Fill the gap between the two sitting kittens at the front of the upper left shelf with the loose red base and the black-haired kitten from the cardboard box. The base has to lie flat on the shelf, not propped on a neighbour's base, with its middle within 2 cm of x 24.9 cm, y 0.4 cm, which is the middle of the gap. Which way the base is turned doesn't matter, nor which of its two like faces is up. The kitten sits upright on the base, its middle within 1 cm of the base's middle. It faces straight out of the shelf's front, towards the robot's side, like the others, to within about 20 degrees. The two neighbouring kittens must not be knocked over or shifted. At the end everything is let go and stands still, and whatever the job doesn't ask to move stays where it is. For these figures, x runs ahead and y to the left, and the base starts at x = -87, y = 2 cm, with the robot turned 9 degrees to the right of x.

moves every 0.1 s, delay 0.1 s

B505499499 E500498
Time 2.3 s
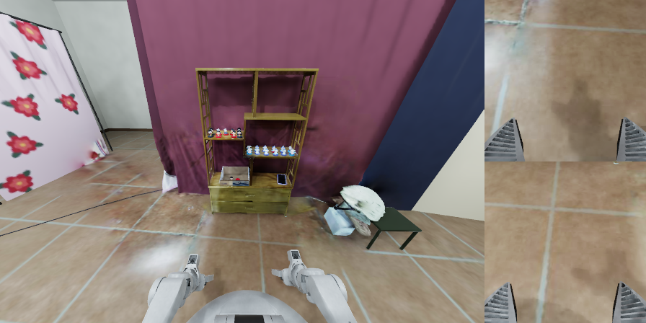C528 R556716349496587550600504502119e550610231 L445720344500589546600500500119e436610231 E500527

B510499499
B515498500
B519498500
B521497500
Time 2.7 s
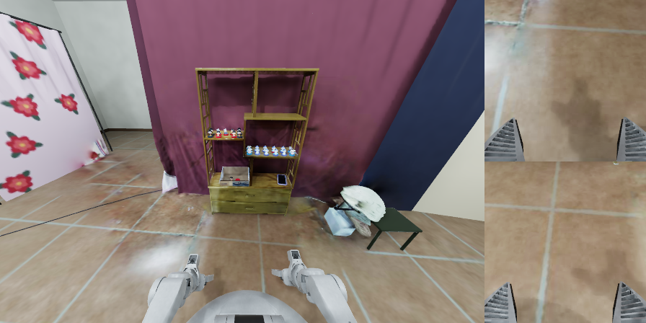C528 R556716349496587550600504502119e550610231 L445720345500589546600500500119e436610231 E500527

B521497500
B521496500
B521496500
B521495500
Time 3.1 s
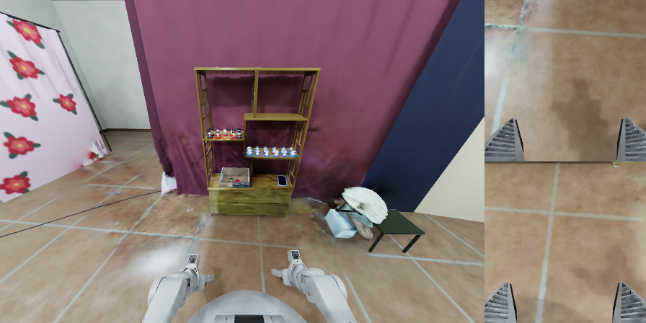C527 R558715350496587550600504503119e552609232 L447719345500589546600500501119e438609231 E500527

B522495500
B522495499
B522495500
B522496500
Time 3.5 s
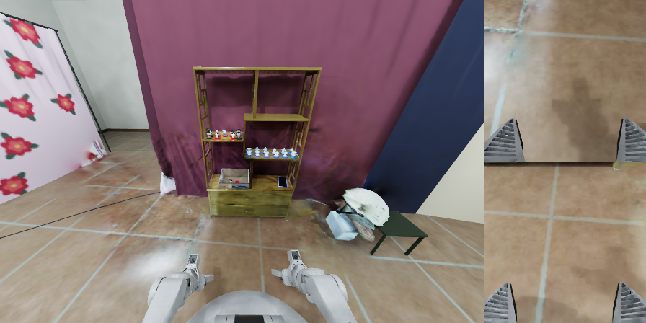C527 R559719347495587550600504503119e555613229 L449723341499589546600500502119e441613228 E500527

B522496500
B521496500
B521496500
B521495500
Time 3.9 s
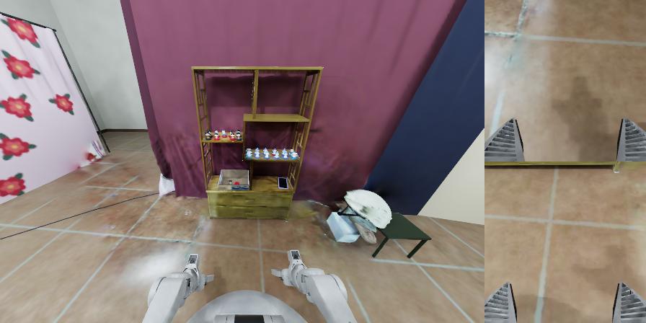C528 R556719350495587550600504503119e551613232 L446723345499589546600500501119e437613231 E500527

B521495500
B522495499
B522495500
B522496500
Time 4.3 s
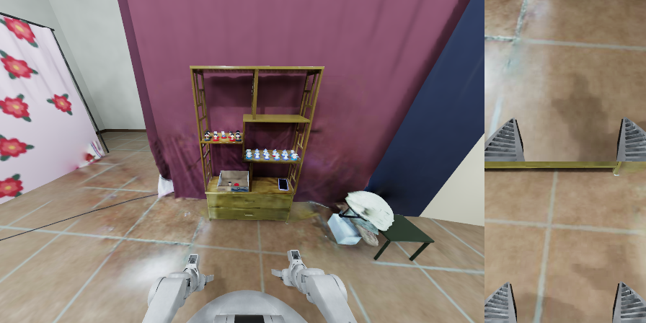C527 R558714349496587550600504501119e551608231 L448718345500589546600500500119e437608231 E500527

B522496499
B522496500
B521496500
B521495500
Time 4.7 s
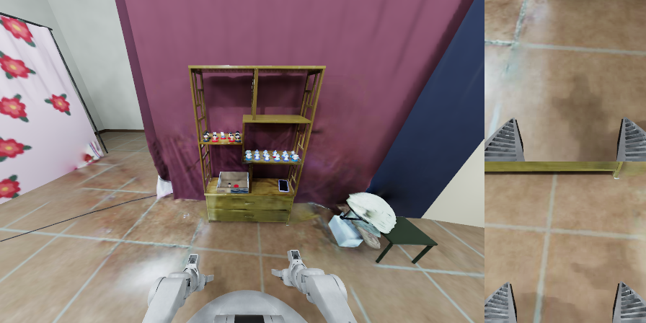C527 R555720350496587550600504502119e548615232 L444724346500589546600500500119e434615232 E500527

B521495500
B521495500
B522495499
B522496500
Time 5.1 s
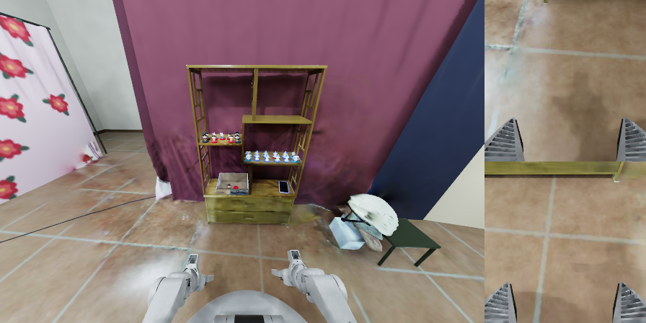C527 R558716353495587550600504504119e554610235 L448720347499589546600500502119e440610233 E500527

B522496500
B522496499
B522496500
B521495500
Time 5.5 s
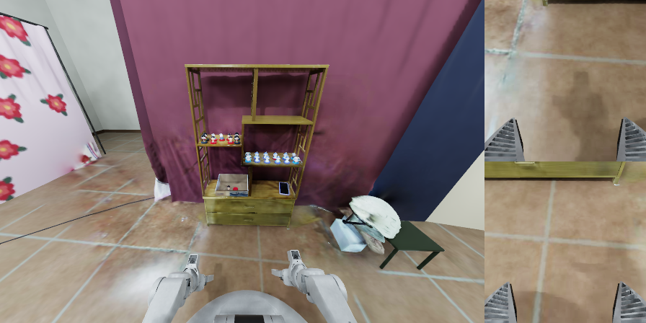C527 R557716349496587550600504502119e551610232 L446720345500589546600500501119e437610231 E500527

B521495500
B521495500
B522495500
B522496500
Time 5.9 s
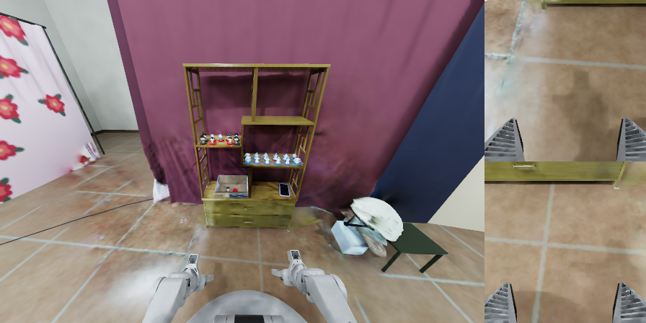C527 R556717352496587550600504502119e551611234 L446721347500589546600500501119e437611233 E500527

B522496500
B522496499
B522496500
B521495500
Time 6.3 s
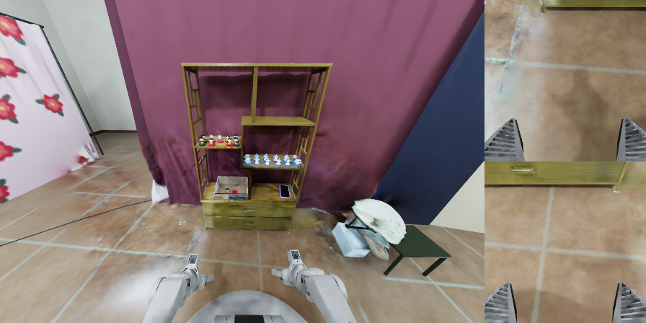C528 R558716345495587550600504503119e553610227 L447720339499589546600500502119e439610226 E500527

B521495499
B521495499
B521495500
B522496500
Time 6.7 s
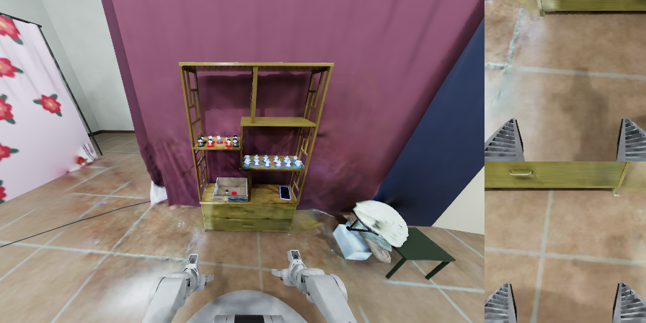C527 R558718355495587550600504503119e554612238 L448722350499589546600500502119e440612236 E500527

B522496500
B522496500
B522496500
B522495500
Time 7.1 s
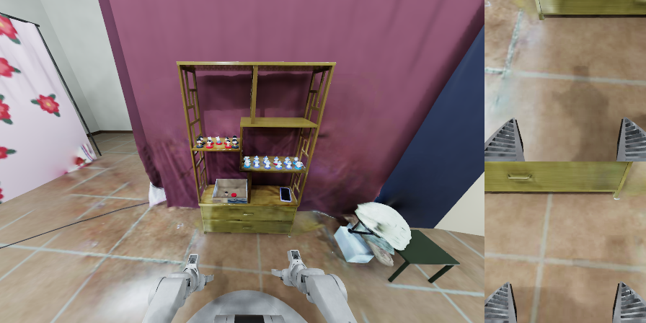C527 R557717349495587550600504503119e553611231 L447721343499589546600500502119e439611230 E500527

B521495500
B521495500
B521495500
B521496500
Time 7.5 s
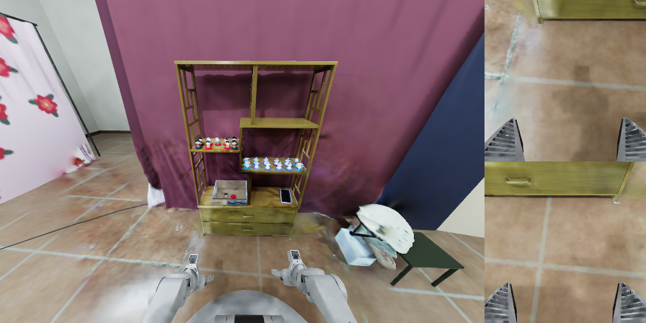C527 R559720351496587550600504502119e554614233 L449724346500589546600500501119e439614232 E500527

B522496499
B522496499
B522496500
B522495500
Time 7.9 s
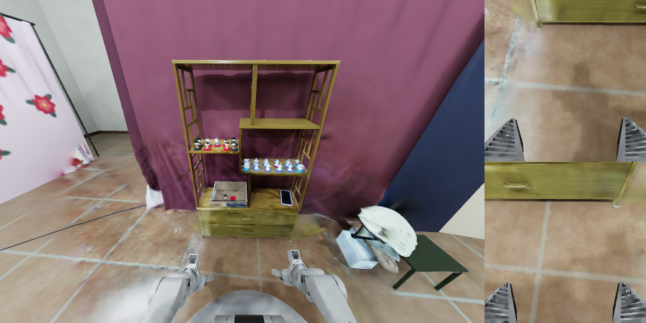C527 R556715345496587550600504502119e550609227 L446719340500589546600500501119e436609226 E500527

B522495500
B522495500
B521495499
B521496500
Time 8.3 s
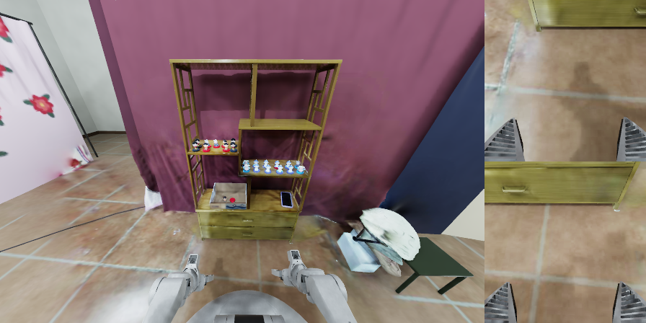C528 R557716348496587550600504502119e551611230 L446720343500589546600500501119e437611230 E500527

B521496500
B521496500
B522496500
B522495500
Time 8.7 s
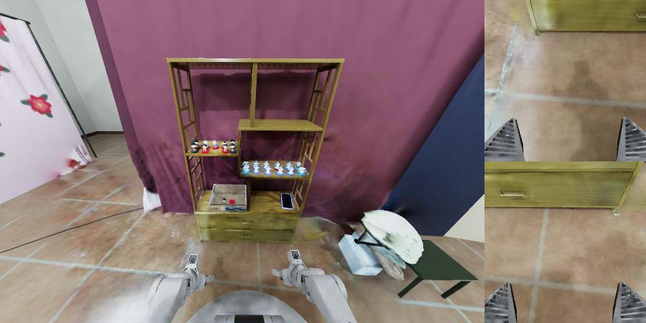C527 R556716351495587550600504503119e551610233 L445720346499589546600500502119e437610232 E500527

B522495500
B522495499
B522495499
B521496500
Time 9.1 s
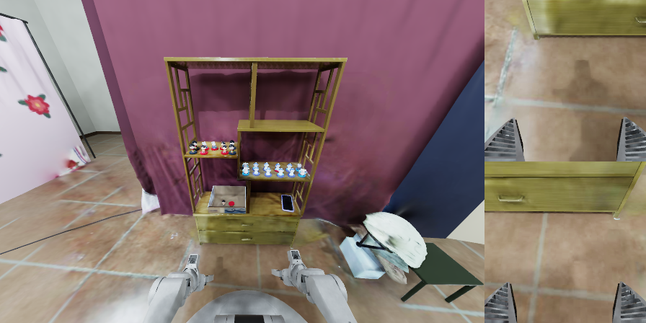C527 R560717352495587550600504504119e556611234 L450721346499589546600500502119e442611232 E500527

B521496500
B521496500
B522496500
B522495499
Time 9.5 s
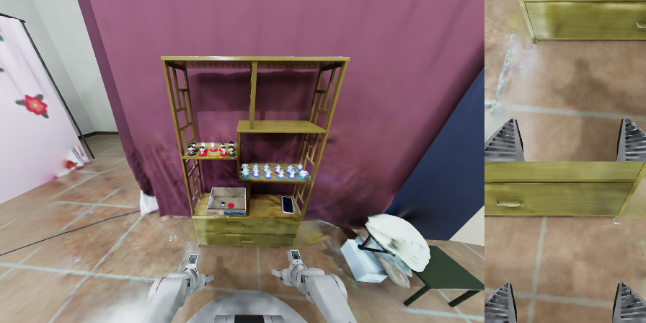C526 R556716349496587550600504503119e551610232 L446720344499589546600500501119e437610231 E500527

B522495500
B522495500
B522495500
B521496499
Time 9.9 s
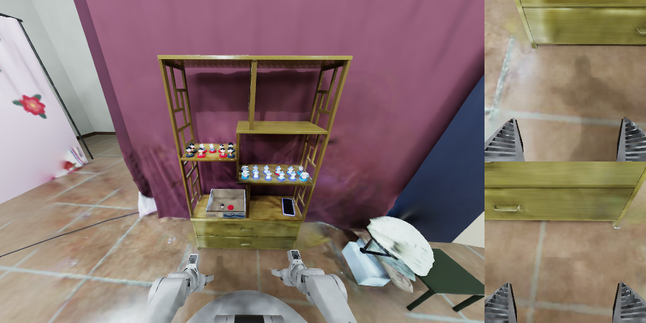C527 R558716351496587550600504502119e553610233 L448720346500589546600500501119e439610233 E500527

B521496500
B521496500
B521496500
B522495500
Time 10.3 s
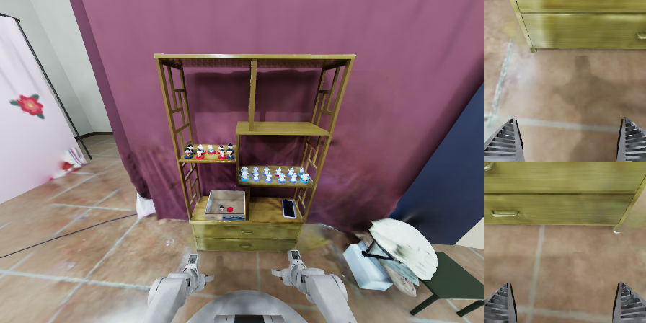C526 R551711349496587550600504501119e544605232 L440715346500589546600500500119e430605232 E500527

B522495499
B522495499
B522495500
B522496500
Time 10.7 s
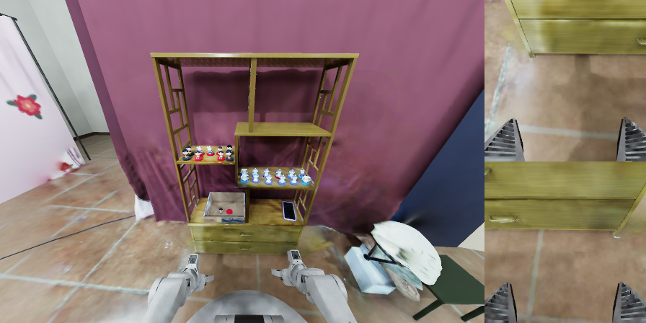C527 R556718349497587550600504500119e548612231 L445722346500589546600500499119e434612233 E500527

B521496500
B521496500
B521496500
B522495500
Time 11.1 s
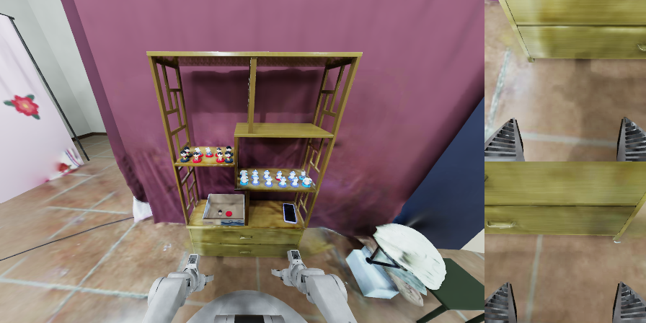C527 R554717349496587550600504502119e548611232 L444721345500589546600500500119e434611232 E500527

B522495500
B522495499
B522495499
B522496500
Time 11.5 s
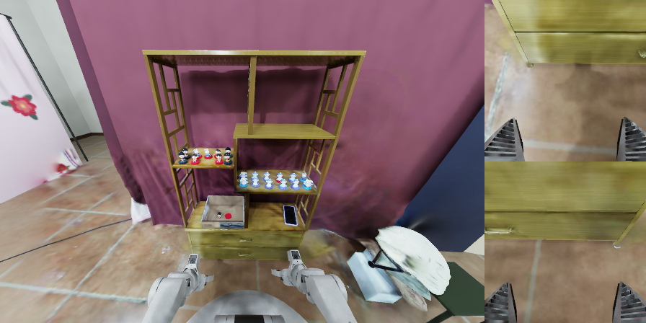C527 R559720346496587550600504502119e552614228 L448724341500589546600500500119e438614228 E500527

B521496500
B521496500
B521496500
B516496500
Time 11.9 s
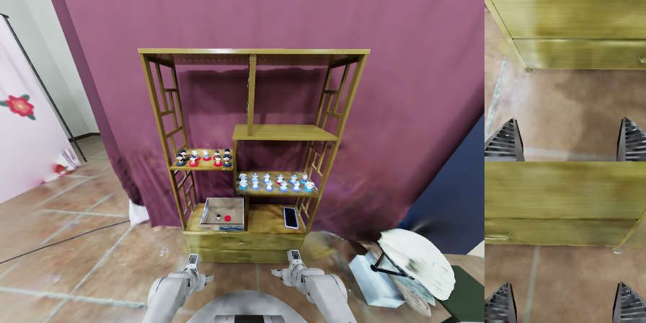C527 R554722349496587550600504502119e548616231 L444726345500589546600500500119e434616231 E500527

B512497500
B507497500
hold
hold
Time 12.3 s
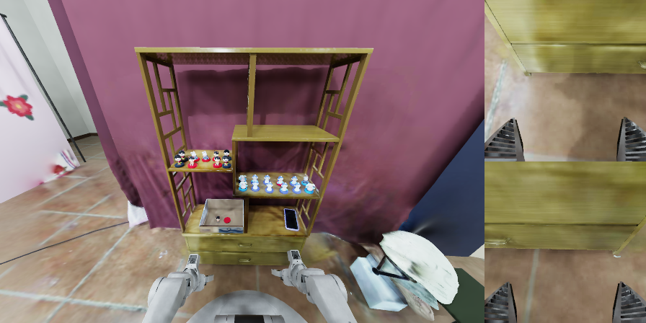C527 R559717349496587550600504502119e553612231 L448721344500589546600500501119e439612231 E500527

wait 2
L501496506501501500500e498500502
L505485521504502502500e492499508
L511471540508505503500e484498516
L514457554511507505500e476496523
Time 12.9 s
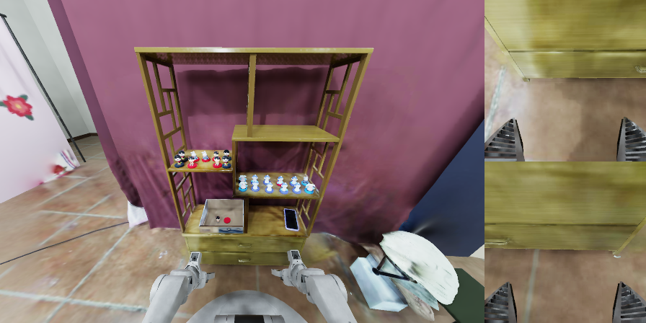C527 R559717349496587550600504502119e553612231 L451718349500587549600501498119e437611233 E500527

L517449558513509506500e470493530
L521447554513510507500e465490534
L519450543511510508500e463485536
L516458530508510509500e463481537
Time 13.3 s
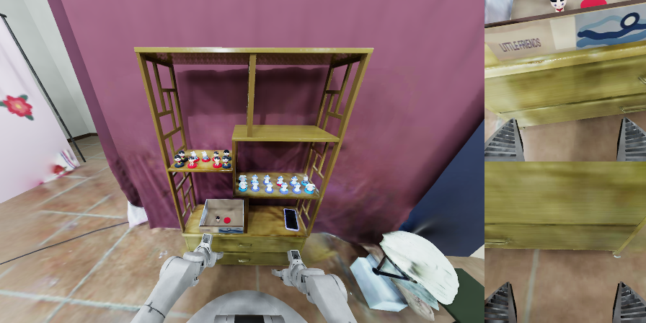C527 R559717349496587550600504502119e553612231 L461701368501579561599509486119e426608244 E500527

L508468516506509510500e464478535
L499478502503507511500e465475532
L488487492501506512500e468474528
L479493487499504511500e472474523
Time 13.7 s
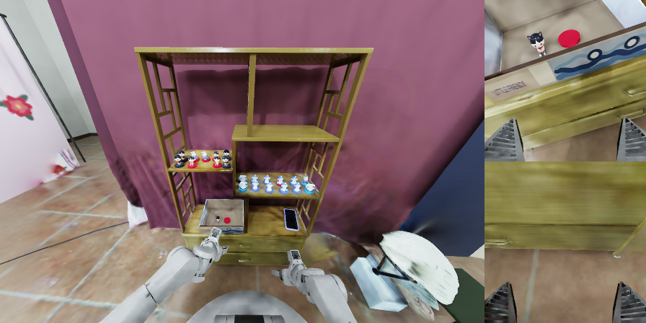C527 R559717349496587550600504502119e553612231 L467692369499576565594522475119e413601257 E500527

L474498485498502510500e477477517
L476499487498501508500e483482512
L484498492499501505500e489488507
L493497498e495494503
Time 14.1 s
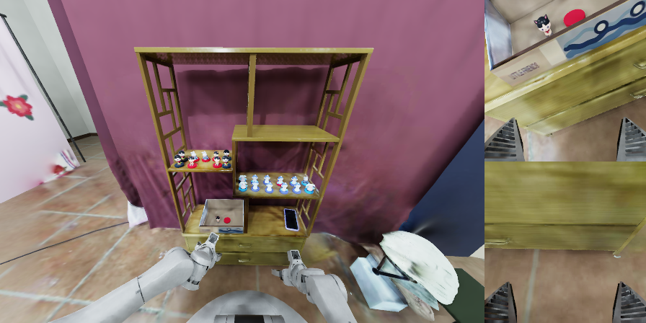C527 R559717349496587550600504502119e553612231 L458692363492578562590532472119e405593263 E500527

L499498500
hold
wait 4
L503498502e501500502
L513495506501502498500e501497508
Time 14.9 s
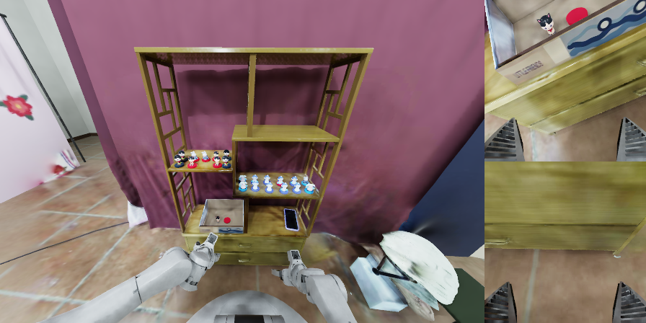C527 R559717349496587550600504502119e553612231 L458692363491577563590533471119e404592264 E500527

L527492510501504496500e500493515
L537486515502506493500e500489523
L542480520502507492500e499484529
L543477521502507492500e499479534
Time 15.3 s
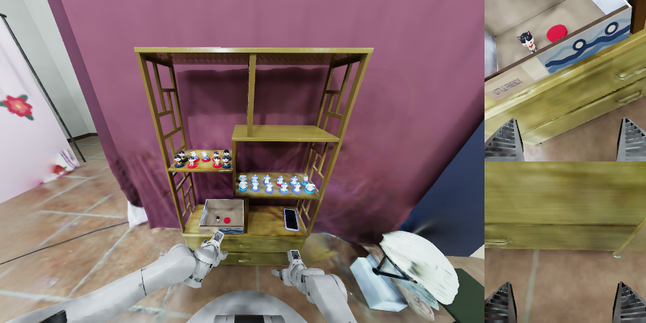C527 R559717349496587550600504502119e553612231 L470690365501578563590527465119e404589271 E500527

L542475521502507492500e499474536
L535474521502506492500e497469536
L525474521501505492500e496464535
L514474521500503493500e495460533
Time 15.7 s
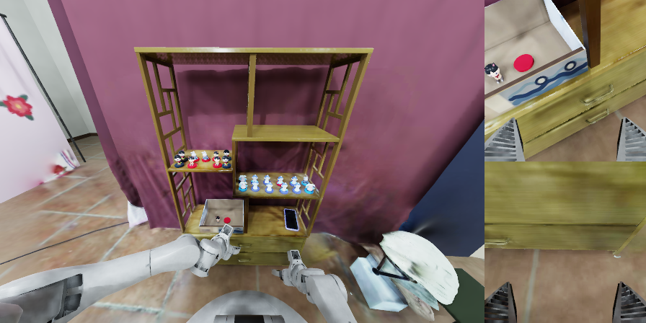C527 R559717349496587550600504502119e553612231 L486684367516578561589516456119e404579284 E500527

L502474522500500494500e494457529
L491474523500498495500e494456525
L481474525500496496500e493455520
L473474526500493496500e492456515
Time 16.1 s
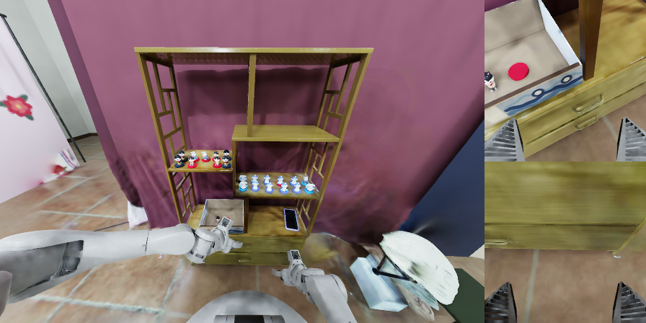C527 R559717349496587550600504502119e553612231 L487679370522579557589507456119e402564294 E500527

L468473526500491496500e492458510
L465473526501491497500e492461506
L465474525501491497500e492465503
L467476523501490497500e493470500
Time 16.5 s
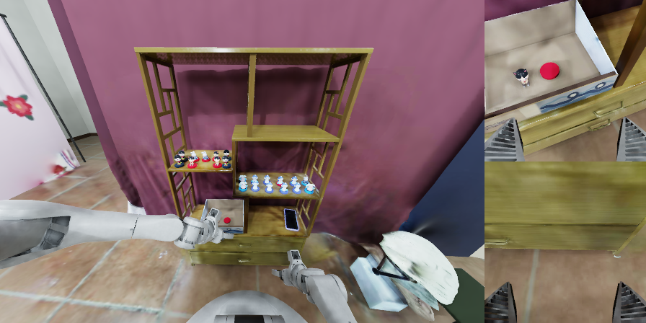C527 R559717349496587550600504502119e553612231 L474673376518580557594502467119e399549298 E500527

L472479520502491497500e494476499
L479484514502494498500e496482499
L489488510501497499500e497489499
L497492507e499495499
